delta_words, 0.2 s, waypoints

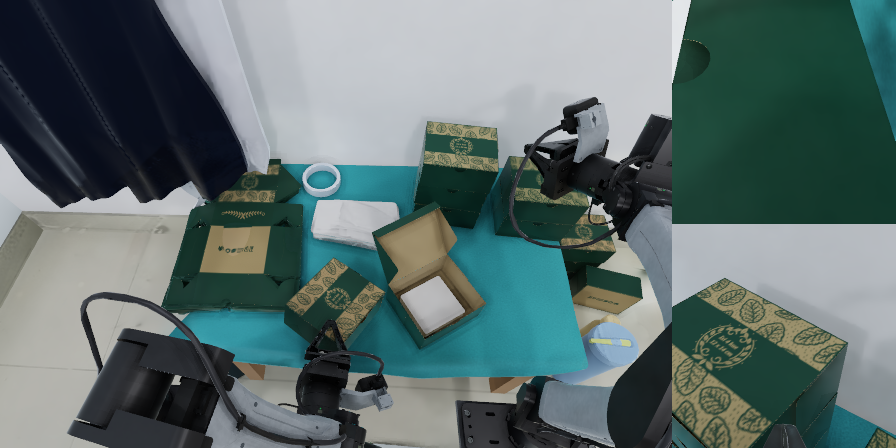R 307 488 457, -46 35 82, 87 1 48, 0. L -37 648 197, 10 24 97, -17 96 -22, 63. Camera 738, -3 84 55, 100 4 0

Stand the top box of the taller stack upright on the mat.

R right 0 L down 13 near 1 tipaway 0 close 2
